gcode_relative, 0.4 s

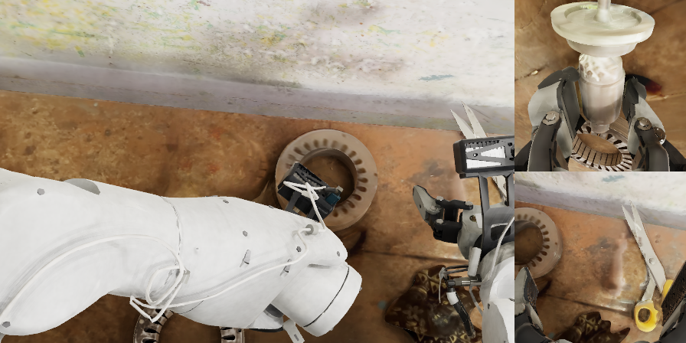R 450 -248 158, 79 12 -61, 16 -99 2, 120. L 363 -5 34, 23 19 -95, -48 -83 -28, 37. Camera 177 -20 1003, 30 2 -95, 7 -100 0

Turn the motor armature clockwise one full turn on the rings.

T2 G91 G1 X1.0 Y0.4 Z0.4 A-13.1 B8.7 C-2.3 S30.2
